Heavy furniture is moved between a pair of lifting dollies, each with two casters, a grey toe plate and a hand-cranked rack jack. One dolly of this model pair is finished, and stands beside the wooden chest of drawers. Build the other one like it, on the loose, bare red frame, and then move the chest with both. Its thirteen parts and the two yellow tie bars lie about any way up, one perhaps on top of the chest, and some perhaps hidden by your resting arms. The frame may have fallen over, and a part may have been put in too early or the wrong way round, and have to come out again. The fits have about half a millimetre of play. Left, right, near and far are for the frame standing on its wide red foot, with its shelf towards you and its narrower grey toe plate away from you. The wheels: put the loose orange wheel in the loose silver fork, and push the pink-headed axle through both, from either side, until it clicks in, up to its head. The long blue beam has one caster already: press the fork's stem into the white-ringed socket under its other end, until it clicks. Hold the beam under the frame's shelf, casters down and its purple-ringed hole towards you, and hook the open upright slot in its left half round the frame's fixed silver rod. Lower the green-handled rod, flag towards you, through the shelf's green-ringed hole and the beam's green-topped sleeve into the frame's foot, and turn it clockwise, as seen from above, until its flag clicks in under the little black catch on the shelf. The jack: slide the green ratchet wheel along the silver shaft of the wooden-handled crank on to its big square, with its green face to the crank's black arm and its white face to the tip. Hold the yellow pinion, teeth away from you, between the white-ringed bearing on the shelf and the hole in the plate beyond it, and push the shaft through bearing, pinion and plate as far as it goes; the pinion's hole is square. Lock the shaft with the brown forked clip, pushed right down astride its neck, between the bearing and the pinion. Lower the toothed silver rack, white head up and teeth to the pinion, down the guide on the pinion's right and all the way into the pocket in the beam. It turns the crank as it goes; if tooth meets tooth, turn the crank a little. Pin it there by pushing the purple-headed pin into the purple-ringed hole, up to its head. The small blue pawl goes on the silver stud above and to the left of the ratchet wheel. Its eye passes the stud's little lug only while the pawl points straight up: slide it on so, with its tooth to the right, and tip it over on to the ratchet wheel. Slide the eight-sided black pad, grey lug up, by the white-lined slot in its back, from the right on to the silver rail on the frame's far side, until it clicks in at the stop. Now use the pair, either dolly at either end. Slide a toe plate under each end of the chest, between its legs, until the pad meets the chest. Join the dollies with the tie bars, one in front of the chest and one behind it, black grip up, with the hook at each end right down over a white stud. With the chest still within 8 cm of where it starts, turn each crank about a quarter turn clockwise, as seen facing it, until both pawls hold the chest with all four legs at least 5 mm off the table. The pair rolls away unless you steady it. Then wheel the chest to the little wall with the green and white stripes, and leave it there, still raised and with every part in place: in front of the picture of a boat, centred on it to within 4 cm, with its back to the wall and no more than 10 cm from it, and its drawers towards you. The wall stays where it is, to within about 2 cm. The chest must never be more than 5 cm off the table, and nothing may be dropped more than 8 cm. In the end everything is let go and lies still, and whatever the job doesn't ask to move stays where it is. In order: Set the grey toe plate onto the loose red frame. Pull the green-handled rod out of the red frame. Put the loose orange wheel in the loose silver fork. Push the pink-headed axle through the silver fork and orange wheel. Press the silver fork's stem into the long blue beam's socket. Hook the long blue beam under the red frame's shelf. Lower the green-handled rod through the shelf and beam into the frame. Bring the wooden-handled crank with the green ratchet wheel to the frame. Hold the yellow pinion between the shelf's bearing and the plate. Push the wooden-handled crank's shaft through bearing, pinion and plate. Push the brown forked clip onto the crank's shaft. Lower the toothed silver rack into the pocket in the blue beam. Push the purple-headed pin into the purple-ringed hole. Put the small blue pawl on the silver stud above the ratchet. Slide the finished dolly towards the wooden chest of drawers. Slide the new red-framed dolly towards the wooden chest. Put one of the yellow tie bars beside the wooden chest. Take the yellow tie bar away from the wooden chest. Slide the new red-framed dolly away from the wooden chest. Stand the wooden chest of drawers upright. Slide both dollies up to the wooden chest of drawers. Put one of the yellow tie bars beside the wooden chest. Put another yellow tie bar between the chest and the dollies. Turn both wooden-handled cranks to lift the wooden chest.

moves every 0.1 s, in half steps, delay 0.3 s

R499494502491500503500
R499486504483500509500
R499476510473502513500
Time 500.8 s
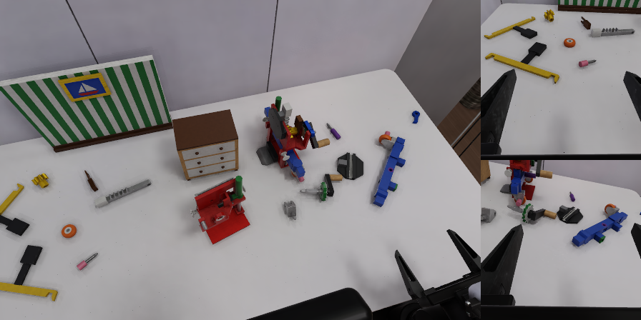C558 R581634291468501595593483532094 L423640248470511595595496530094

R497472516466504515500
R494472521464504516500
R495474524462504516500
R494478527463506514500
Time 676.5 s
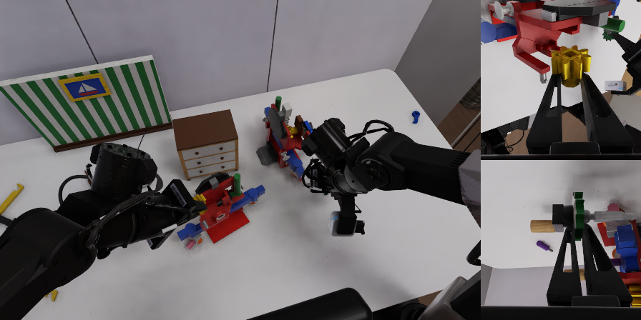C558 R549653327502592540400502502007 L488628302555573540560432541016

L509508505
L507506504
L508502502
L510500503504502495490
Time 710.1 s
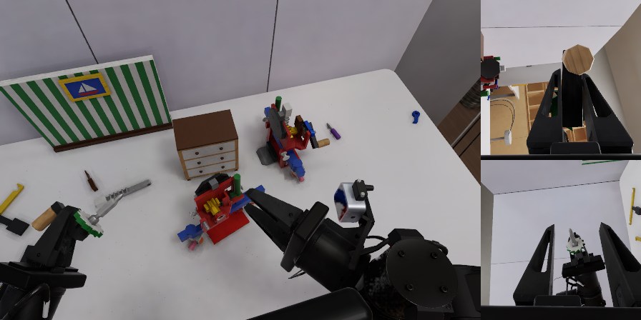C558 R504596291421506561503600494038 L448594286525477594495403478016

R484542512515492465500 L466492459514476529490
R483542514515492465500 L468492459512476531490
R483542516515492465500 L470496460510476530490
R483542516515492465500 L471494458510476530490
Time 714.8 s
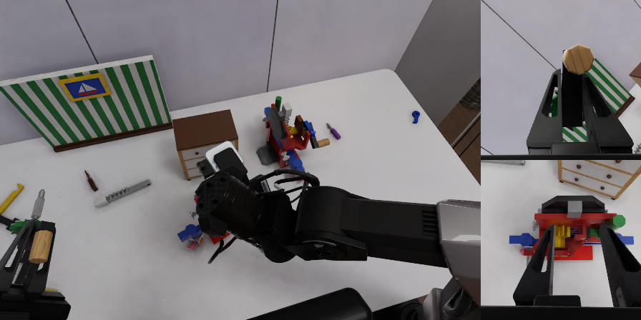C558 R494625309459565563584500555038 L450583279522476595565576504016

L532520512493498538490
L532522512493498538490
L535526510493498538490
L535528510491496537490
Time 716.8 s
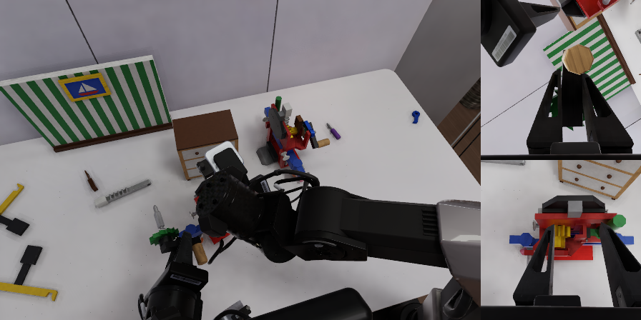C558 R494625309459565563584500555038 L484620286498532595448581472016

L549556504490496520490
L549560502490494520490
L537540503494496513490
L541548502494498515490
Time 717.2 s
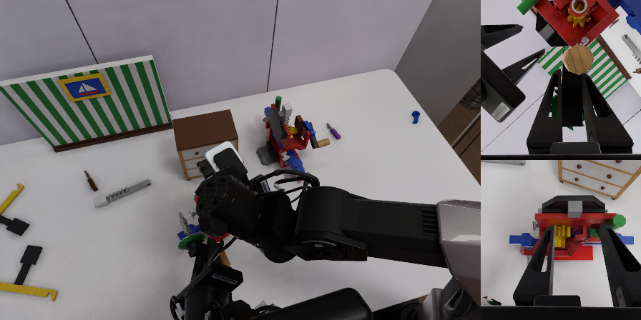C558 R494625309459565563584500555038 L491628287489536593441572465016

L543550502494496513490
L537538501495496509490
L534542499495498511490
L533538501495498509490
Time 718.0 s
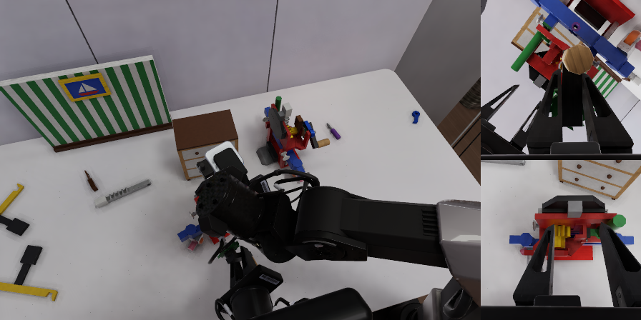C558 R494625309459565563584500555038 L503642288480541589435563456016

L505512510
L505512512
L502514513499498502490
L503514511
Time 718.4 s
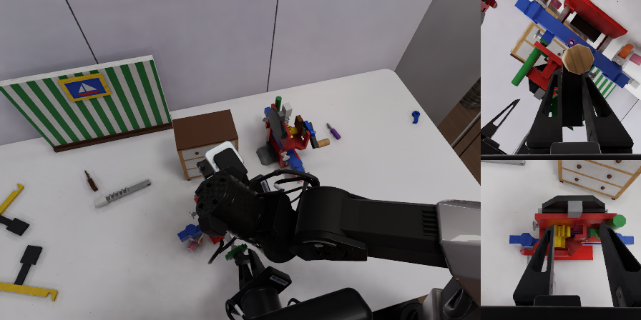C558 R494625309459565563584500555038 L506645288478541588434560455016

L503516511497498503490
L505512510
L505506506
L502504501
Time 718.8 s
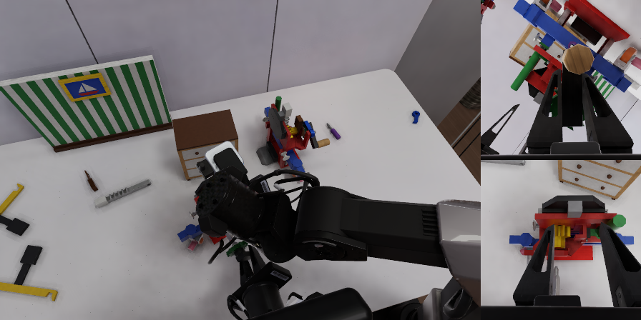C558 R494625309459565563584500555038 L506647290476541588434560454016

hold
hold
R495510509500500500494 L501500504502498501490
R493516517500500500494 L500500506504496501490
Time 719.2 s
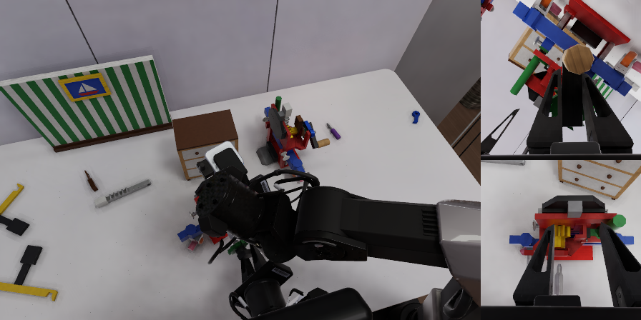C558 R494625309459565563584500555038 L506648291476542588434560454016

R492522519 L500500508503496503490
R496524520 L498500508
R499518512 L499498504503498503490
R499514512 L497498503
R497512512
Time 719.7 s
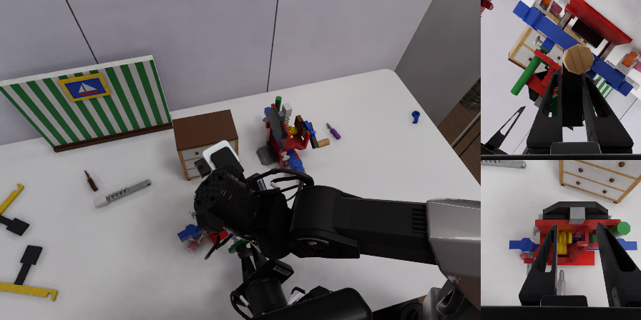C558 R492627311458565564583500555033 L506648292474540588434559453016

R496514513 L498500501
R496516513 L497498503
R497514512 L497498503
R500510508
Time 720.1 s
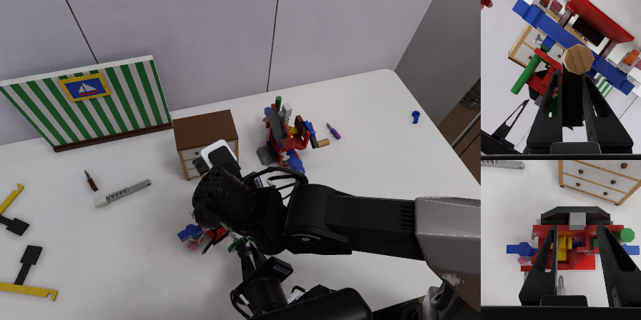C558 R491629313458565564583500555033 L506648292473539588434559454016

R500506506
R503504505498500501468
R503504505498500501468
R503502505500500500482
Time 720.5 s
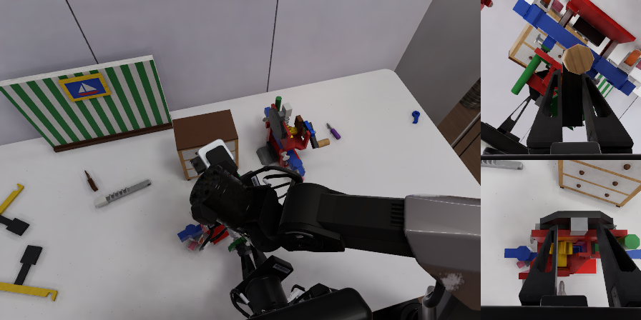C558 R490630314459565564583499555033 L506647292473539588434559454016

R503502503500500500488
R503502503500500500488
R503502503500500500488
hold
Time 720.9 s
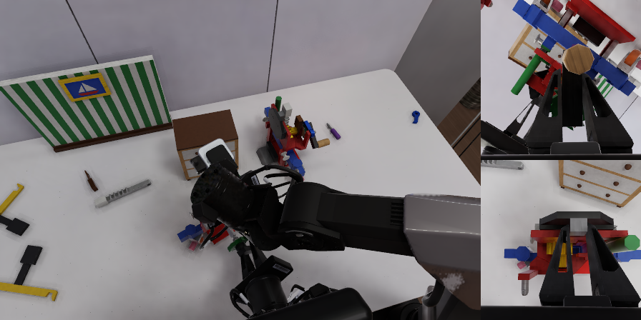C558 R490630314458565563583500555014 L506648292473539588434559454016

hold
hold
hold
L500502500494500505490
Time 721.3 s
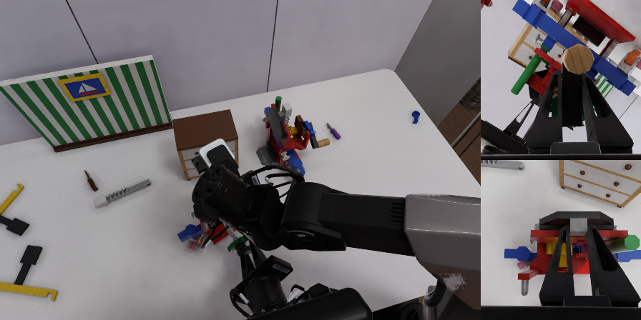C558 R490630314457565563583501556014 L506648292473539588434559454016

L498504499490500512490
L496504499484498520490
L497506497480498525490
L497504503487500517490
L495502509496500505490
L493500508
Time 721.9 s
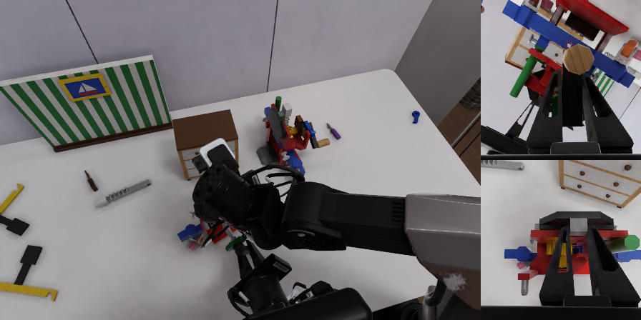C558 R490630314457565563583501556014 L504648292467543584428546448016

L493500508
L493502508
L493500508
L491498508
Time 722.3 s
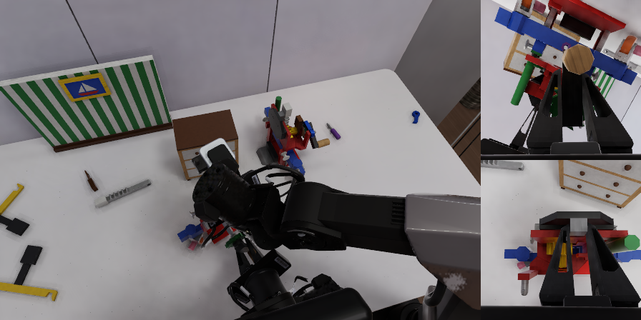C558 R490630314457565563583501556014 L503649294466543583426542448016

L493498510
L493498508
L493496508
L493496508
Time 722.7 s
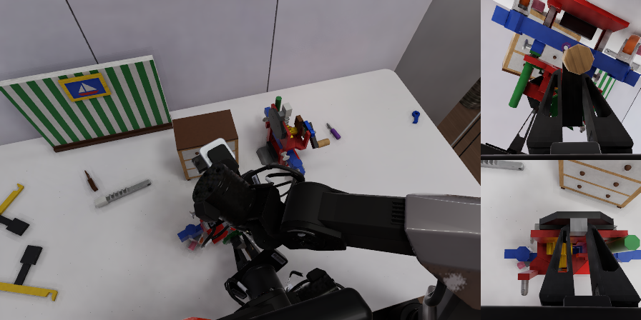C558 R490630314457565563583501556014 L502649296466543583426542448016

L493498508
L499498504
hold
hold
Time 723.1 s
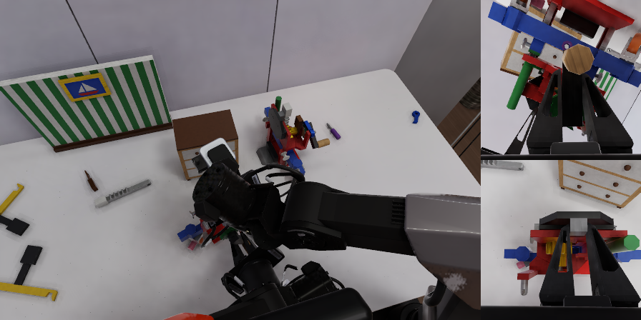C558 R490630314457565563583501556014 L501648297465543583426543447016

hold
L499498502
L499498504
L495498509
L492498512
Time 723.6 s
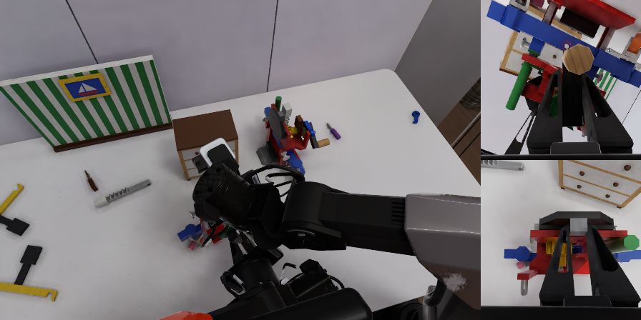C558 R490630314457565563583501556014 L501648298466544583426542447016

L491498510
L490498512
R497500495 L487500515
R499500496 L487500515
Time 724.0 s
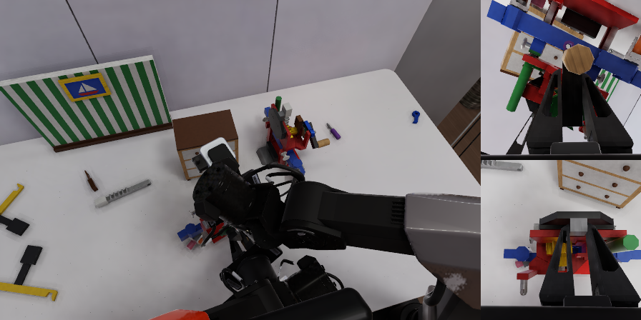C558 R490630315458565563583501555014 L500648299467544583426543448016

R499500496 L500500500500500500490
R498500493 L500500500
R500500494
R500500494
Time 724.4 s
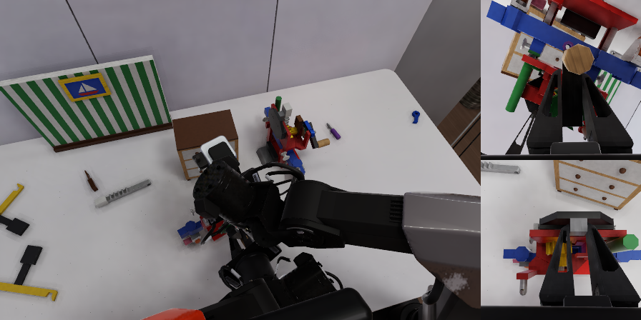C558 R491630316458564564584500554014 L500648300468544584426543449016

R500500494
R499502496 L501498496499500498490
R497502495 L503496490
R499502496 L500496494
L496496501
L497500503496500505490
L497502503493498508490
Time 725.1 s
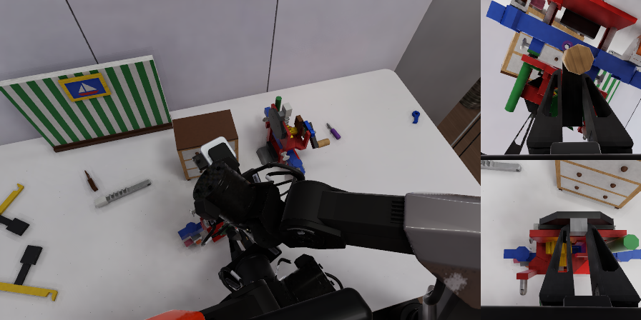C558 R491630315458565563584500555014 L500648299468545583426542448016

L498504506493498508490
L498502506496500505490
L497502503500500500490
L496498499503500497490
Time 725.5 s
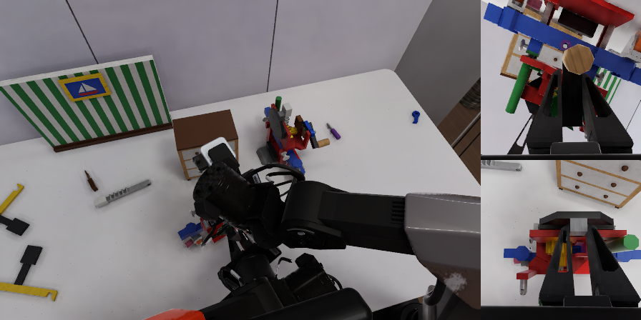C558 R491630315458565563583500555014 L500648299466547582424538447016

L496496499506500493490
L498496499507500492490
L498494499507500492490
L500492500507500490490
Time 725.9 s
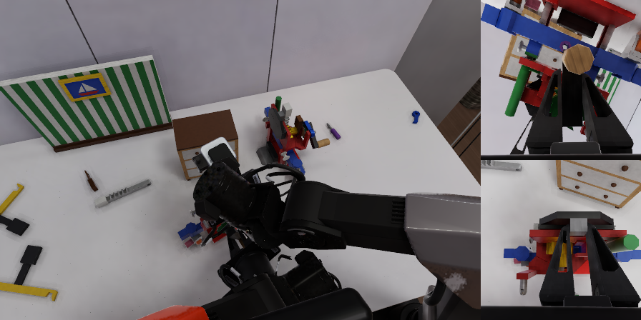C558 R491630315458565563583500555014 L499648299466546582425540447016

L501492502505500491490
L503492503504500495490
L503498503
L503502503499500502490
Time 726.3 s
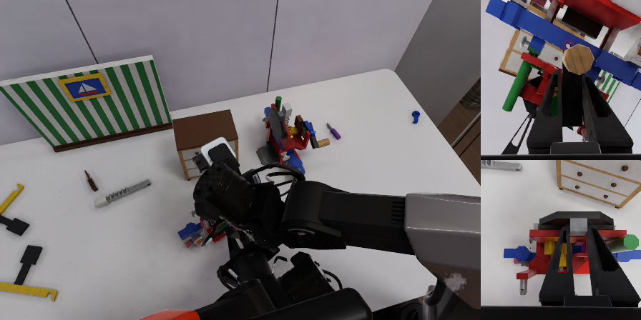C558 R491630315458565563583500555014 L500648300469545584428546449016

L501506502496500507490
L498508501493500510490
L498502501496500505490
L496496501
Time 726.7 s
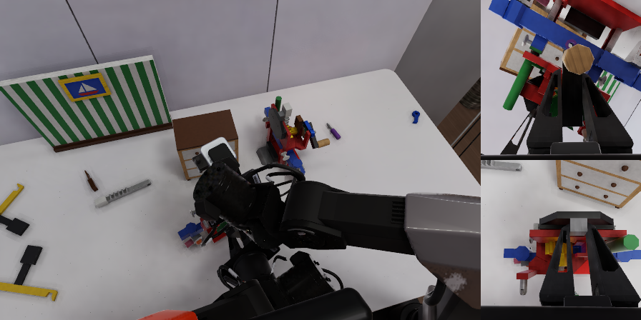C558 R491630315458565563583500555014 L500648300469545584427545449016

L498496499
hold
hold
hold
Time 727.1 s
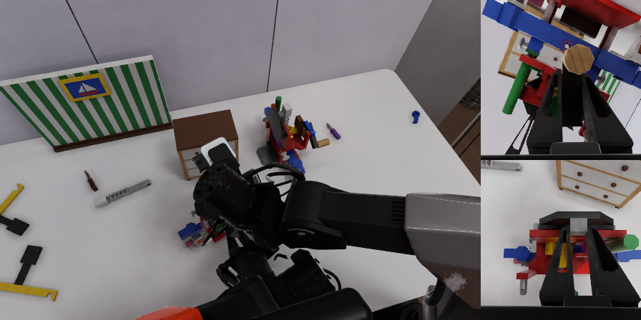C558 R491630315458565563583500555014 L499648300467545583426542448016

L498498506
L495496511499500498490
L495496509
L493498508
L493500508
L493500508
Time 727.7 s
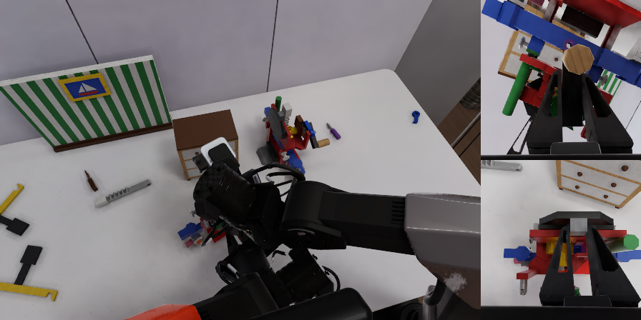C558 R491630315458565563583500555014 L498648302467546583426543447016

L493498508
L492498512
L492498512
L493498508
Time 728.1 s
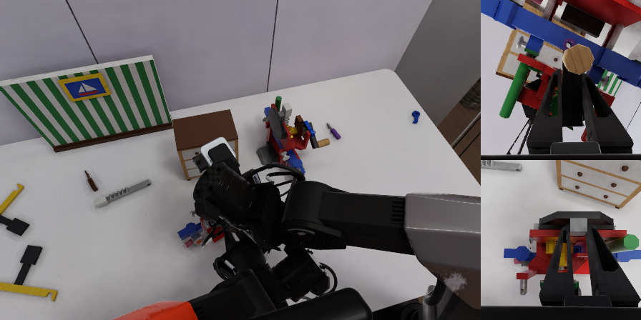C558 R490630315458565563584501555014 L498648303468546583426542448016

L494498507
L494498507
L494498507
L494498507
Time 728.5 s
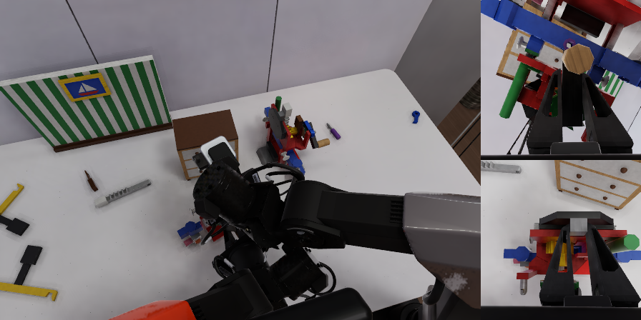C558 R490630315458564564584501555014 L498648303468546583426542448016

L500500500500500500490
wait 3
L502500499
L503502497503500503490
L500500500
L497498503
L498500501493498508490
L498502499489498516490
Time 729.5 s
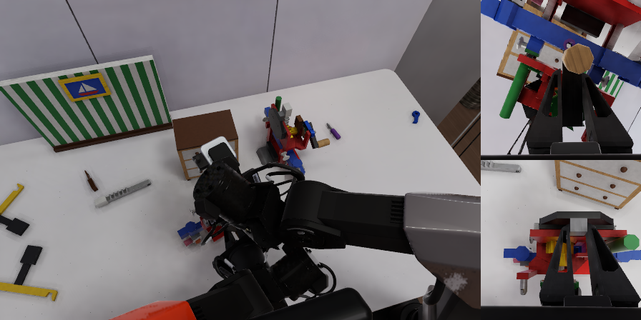C558 R491630315458565563583500555014 L497648303468545583425542448016

L498504501491498516490
R499498504 L499506502494500513490
L499504502499500502490
L497500503504500495490
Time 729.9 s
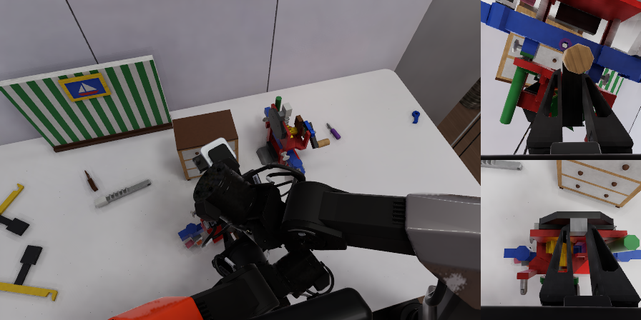C558 R491630315458565563583500555014 L497648303464547580422533446016

L499498504510500486490
L498498501511500483490
L499494502513500479490
L499492504513500479490
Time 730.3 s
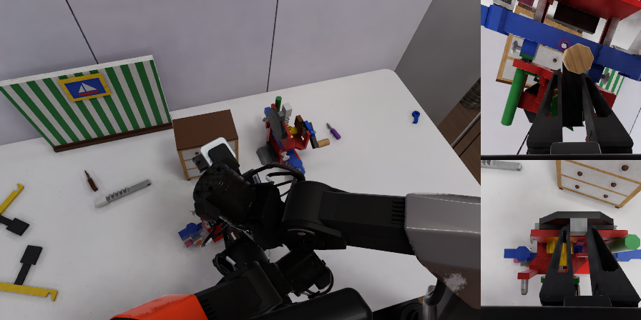C558 R491630315458565563583500555014 L497648304465546582423536447016

L499492504511498484490
L501494504507498490490
L501498504502498499490
L501502504499498504490
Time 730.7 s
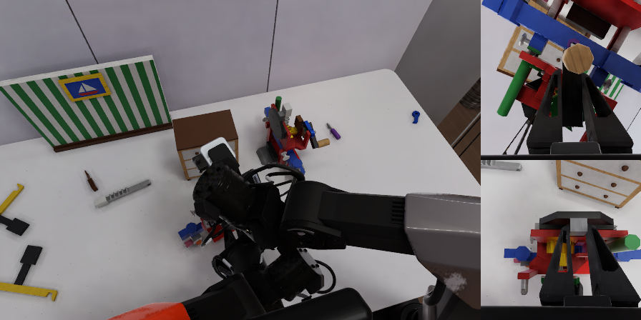C558 R490630315458565563583500555014 L498648304472544585429550451016

L497506503492498514490
L495506503490498520490
L493500504494498513490
L493498504
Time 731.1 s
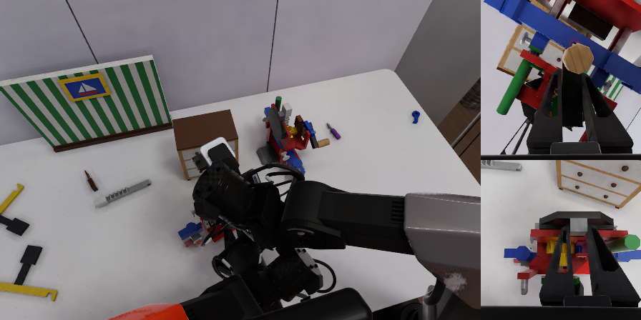C558 R490630315458565563583500555014 L498648304470545584428547450016

L493498504
L494498505
L495500503
L495502503
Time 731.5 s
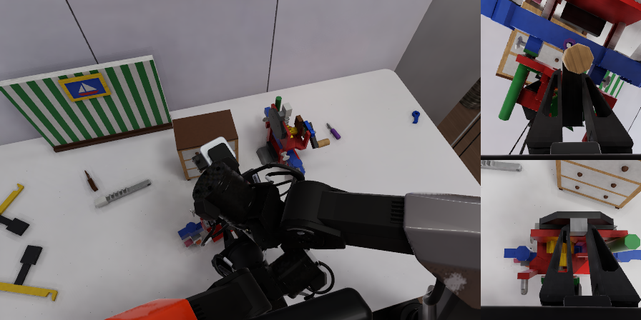C558 R490630315458565563584500555014 L497648304468546583425542448016

L494500505
L495500503
L495500503
L495500503
L495500503
R500502500498500499514 L495500503500500500540
R501502498498500499514 L495500503500500500540
R500500500500500500511 L500500500500500500539
R497496503 L508502494500502500520
R497496503 L508502494500502500506
L504502495
hold
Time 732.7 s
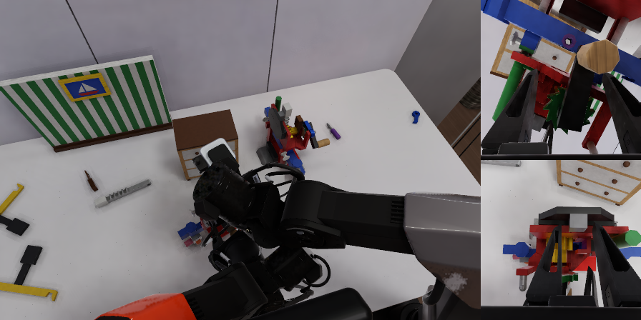C558 R491631315458566562583500556026 L496648305467545583426542447060

hold
L506492485
L514482473
L517474457498504499500
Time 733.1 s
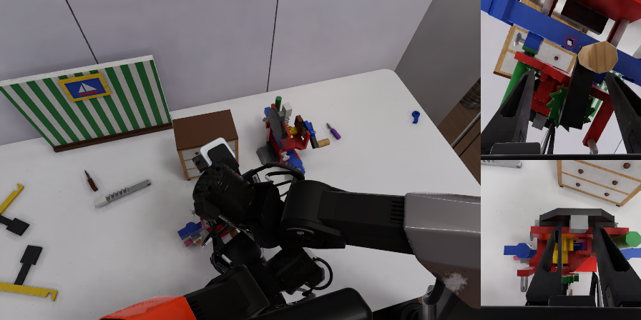C558 R491631315458566562583500556026 L496648305467545583426542448061

L511472447495506496500
R511482484 L487476440487512500474
R520462466501502502500 L468476440481516501474
R520460462 L462480451483512501484
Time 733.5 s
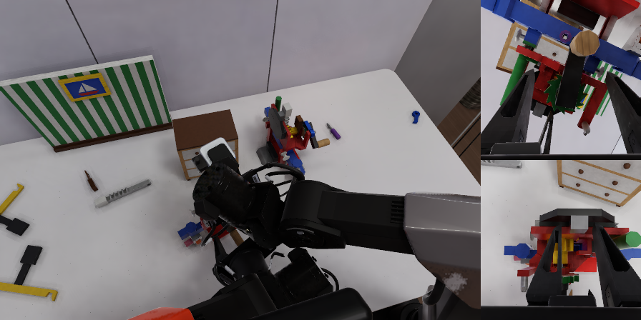C558 R491631315458566562583500556026 L498645297467546582425540447061

R511466478 L453480461484510504500
R506484495 L444482463481512507500
R502494499 L436484462480512511500
L432476469480512511500
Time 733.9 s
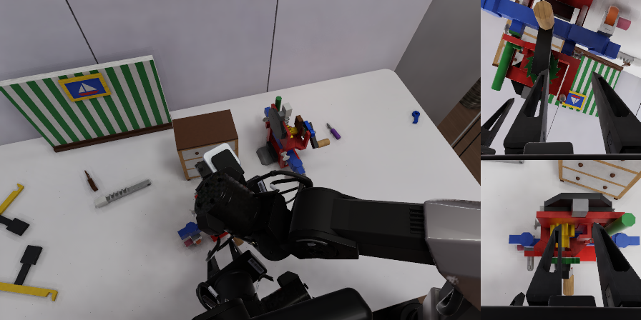C558 R493626310458565563583500555026 L492642288474555579420534450036

L426478476479512515500
L436480483484508512500
L436480490483506514500
L430480496480508519500
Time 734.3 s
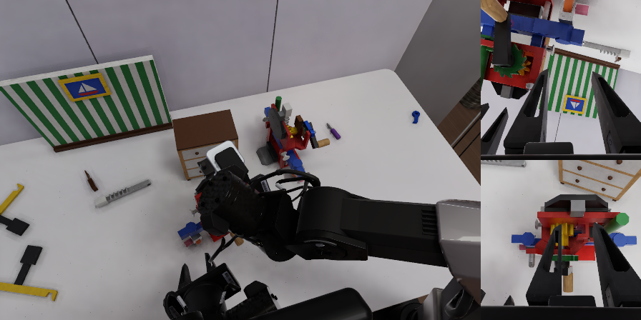C558 R493625310458565563583501555026 L480639281475564572413518455036

L440482499483506514500
L442480506484504512500
L436480512480504517500
L442482514483502514500
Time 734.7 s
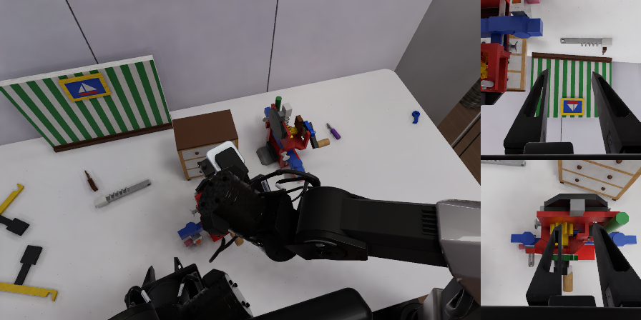C558 R494625310458565563584501555026 L468636280471570565409501458036

L445488523485500510500
L442492535480500511500
L436492540480496513500
L444500548483494508500
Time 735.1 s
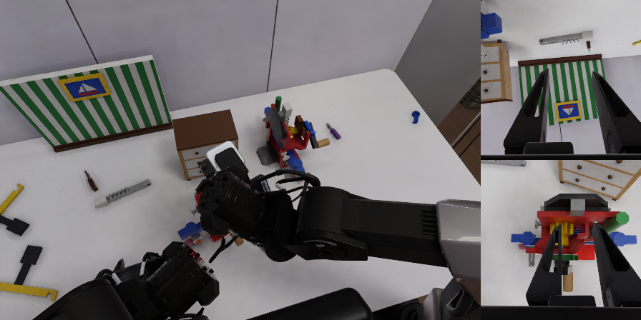C558 R494625310458565563583501555026 L457634282465574557408485463036

L449510554485492502500
L449514558487490500500
L469510543494494500500
L472518544495494496500
